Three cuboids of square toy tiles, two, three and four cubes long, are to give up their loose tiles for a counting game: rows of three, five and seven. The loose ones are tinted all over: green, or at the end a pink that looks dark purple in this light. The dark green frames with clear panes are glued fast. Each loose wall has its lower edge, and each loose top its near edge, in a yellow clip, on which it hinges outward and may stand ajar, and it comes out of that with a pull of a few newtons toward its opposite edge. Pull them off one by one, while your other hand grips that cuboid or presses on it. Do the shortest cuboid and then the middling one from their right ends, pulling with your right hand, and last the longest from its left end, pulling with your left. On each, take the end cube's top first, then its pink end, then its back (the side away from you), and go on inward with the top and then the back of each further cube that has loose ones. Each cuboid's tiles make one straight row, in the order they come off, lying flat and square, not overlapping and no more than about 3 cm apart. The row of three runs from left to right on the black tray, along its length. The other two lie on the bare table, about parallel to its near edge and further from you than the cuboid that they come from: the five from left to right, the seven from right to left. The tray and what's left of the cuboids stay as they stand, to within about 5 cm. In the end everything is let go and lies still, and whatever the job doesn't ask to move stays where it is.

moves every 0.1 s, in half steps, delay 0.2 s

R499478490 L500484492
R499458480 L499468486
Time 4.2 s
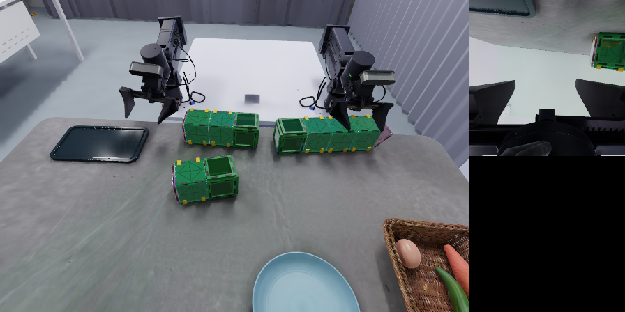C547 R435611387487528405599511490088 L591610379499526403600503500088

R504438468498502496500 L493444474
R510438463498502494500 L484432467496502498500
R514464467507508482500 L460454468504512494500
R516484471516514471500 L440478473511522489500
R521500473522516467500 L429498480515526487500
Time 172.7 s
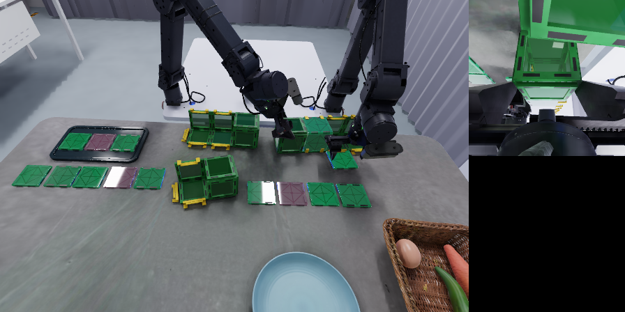C547 R543623394566575504494499600081 L585637377500600502600500505086

L488510495
L490512495
L490508497
L492502496
L494500496
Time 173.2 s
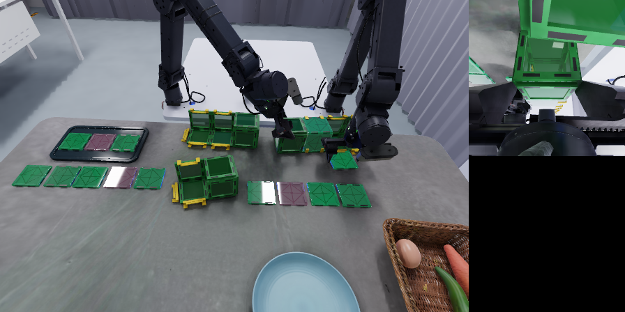C547 R543623394566575504494499600081 L584639376500600502600500505086

L494500496
L494500496
L494498498
L496498500
hold
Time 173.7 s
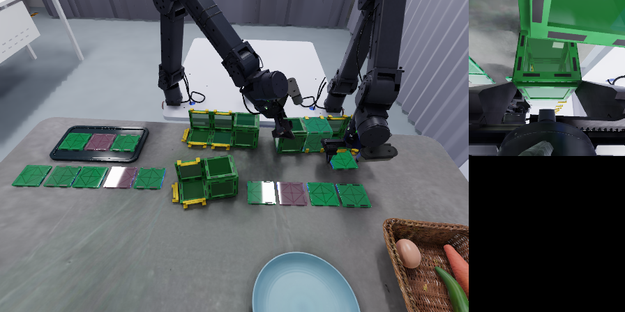C547 R543623394566575504494499600081 L583639376500600501600500505086

hold
hold
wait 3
L500500500500500500463
L500500500500500500463
L500500500500500500476
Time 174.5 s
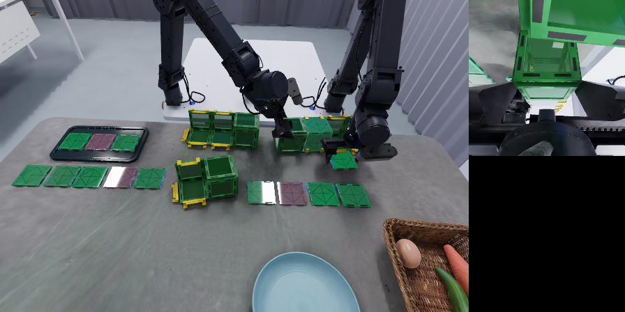C547 R543623394566575504494499600081 L583639376499600501600501506080

L500500500500500500480
L500500500500500500480
L500500500500500500480
L500496496492500498490
L500492492482500499490
L501492480482500499490
L500492468486500499490
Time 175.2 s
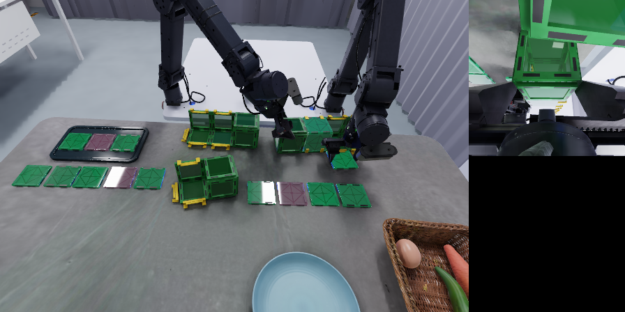C547 R543623394566575504494499600081 L583639376499600500600501506070

L502494460492500500490
R500500504 L502494456
R501500510 L502494462
R501500514504494498490 L502492468494500498490
R501500514504494498490 L505482472494498498490
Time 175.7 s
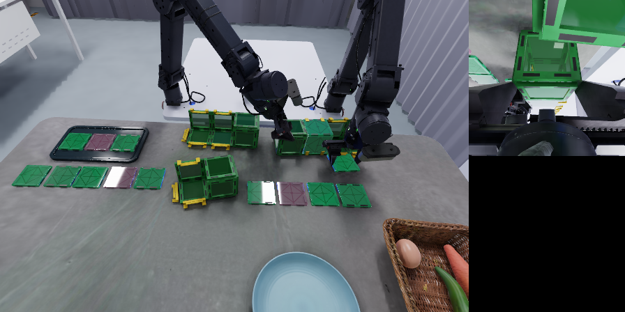C547 R543623391566575501497501600081 L582638372499600494600502506070

R503500514504494498490 L509474474494494500490
R503500510 L517480481498480500490
R502500504 L519490487504466500490
L521496483504458500490
L523502481504456500490
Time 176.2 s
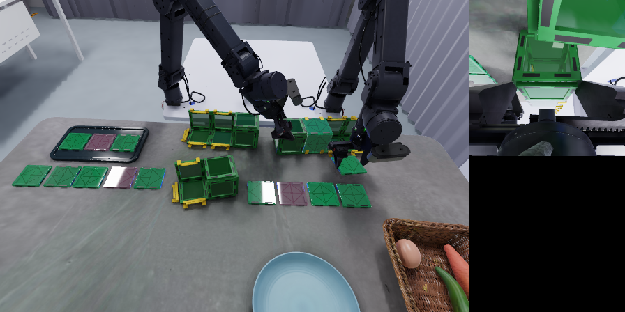C547 R543623392566575503495500600081 L584634366499600491599502510070

L527502481504456498490
L525502479504456498490
L527500479504456500490
L527502479504454500490
L525502481506454500490
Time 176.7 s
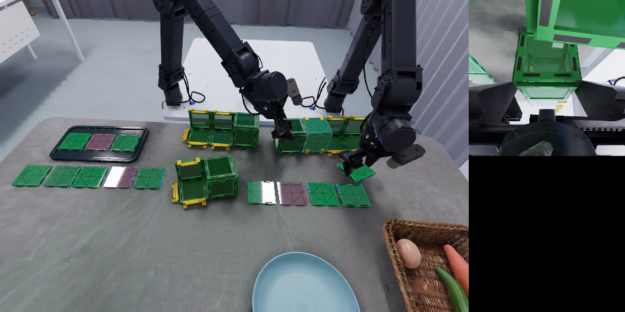C547 R543623393566575504494500600081 L588633361501600493589502545070

L523502483506456500490
L525502483504456500490
L527502483504456502490
L527502481504456502490
L525502483504456502490
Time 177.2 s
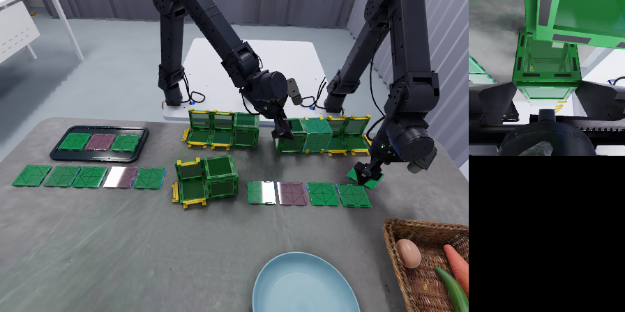C547 R543623393566575504494500600081 L592633356501600496569502572070

L521504483504456502490
L523504483506456502490
L523502483506456502490
L525502485504454502490
L523504487504454502490
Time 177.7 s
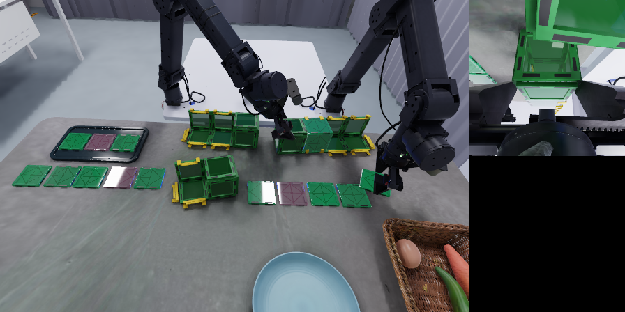C547 R543623393566575504494500600081 L597633350500600497541502591070

L523506485504456504490
L519512487504460504490
L518516491504464502490
L512514497504478500490
L508516500504490500490
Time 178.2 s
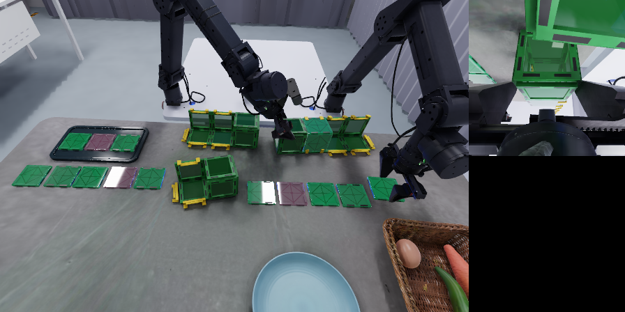C547 R543623393566575504494500600081 L601633345498600498509503600070

L506518502
L506522502
L506522502
L506522502
L506520502
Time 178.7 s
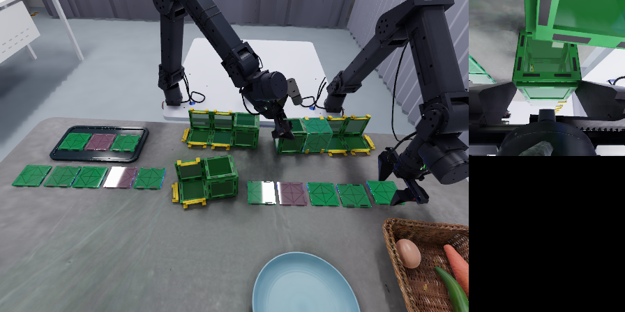C547 R543623393566575504494500600081 L602636344497600498503502600070

L506514504
L506510504
L506508504
L506508504
L506508506
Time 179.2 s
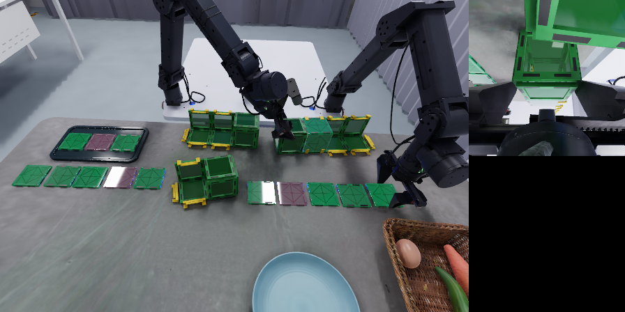C547 R543623393566575504494500600081 L602638344497600498503502600070

L504506506
L504504504
L504504502
L502502502
hold
hold
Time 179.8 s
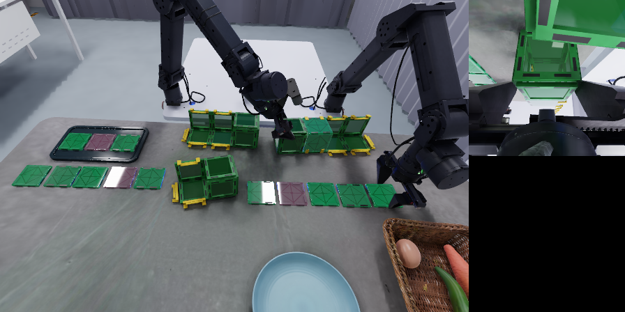C547 R543623393566575504494500600081 L602639344498600499502501600070

hold
hold
L500500500500500498518
L500500500500500500518
L500500500500500500514
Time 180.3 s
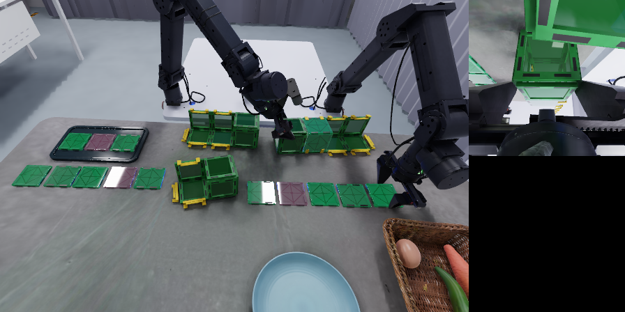C547 R543623393566575504494500600081 L603639345498600500502500600072

hold
hold
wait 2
L496480502
L496462504
L477442527
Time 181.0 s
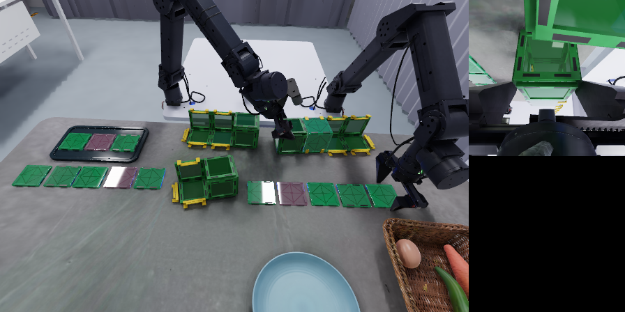C547 R543623393566575504494500600081 L603639345498600500502500600086

L459430550500498500500
L444428569
L442432575502496500500
L442434577502494500500
L444432575500494500500
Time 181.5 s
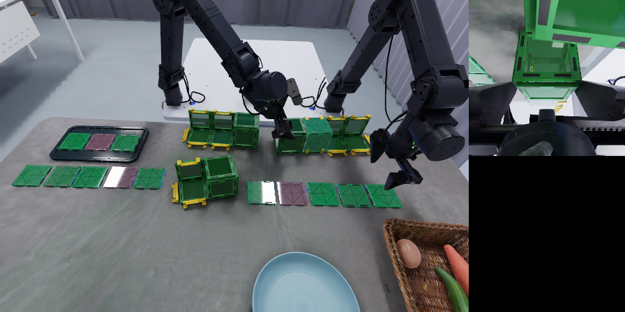C547 R543623393566575504494500600081 L595625354498600499502501600086

L448452571500494500500
L453474567502494500500
L457488562504494498500
L457492558502494498500
L455496560500494498500
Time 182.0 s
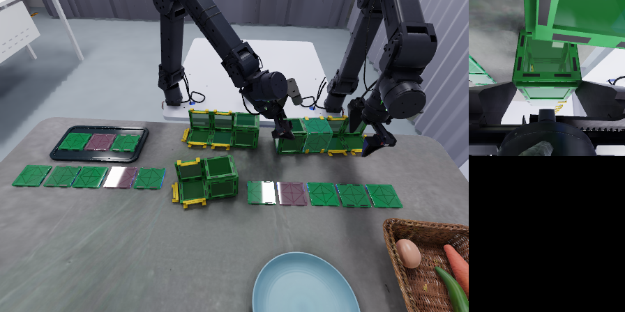C547 R543623393566575504494500600081 L582614369498600499500501600086

L455498560500494500500
L455498560500494500500
L457500558500494500500
L463500554500494500500
L474498537500494498500
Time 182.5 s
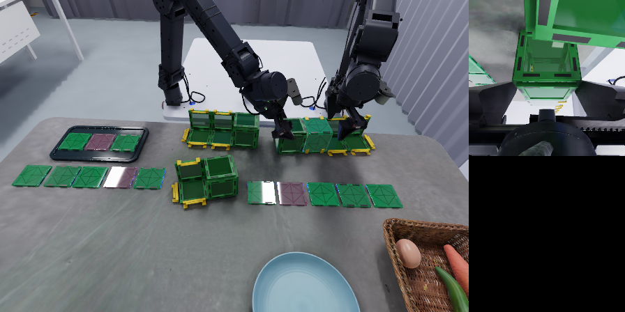C547 R543623393566575504494500600081 L570613384498600500498500600086

L482506529500494498500
L483512525
L485512523
L487508515
L492504508
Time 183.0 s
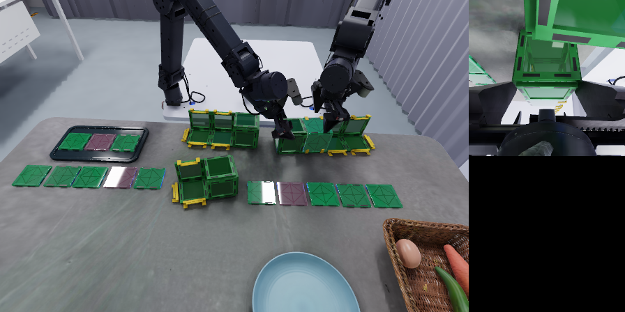C547 R543623393566575504494500600081 L564614392499600501495499600086

L498508504
L500512500
L500514500
L500514500
L500514500
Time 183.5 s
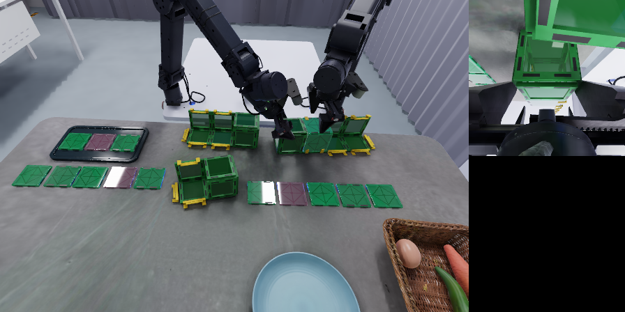C547 R543623393566575504494500600081 L562617395499600500495499600086

L500510500
L500504500
hold
hold
hold
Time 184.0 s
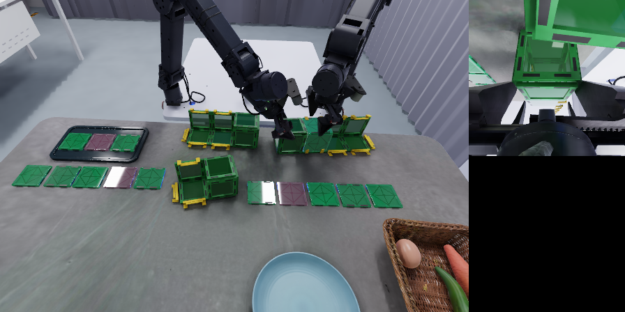C547 R543623393566575504494500600081 L562619395498600500494500600086

L502500500500500500463
L502500500500500500463
L500500500500500500476
L500500502500500500480
L500500502500500500480
L500500502500500500480
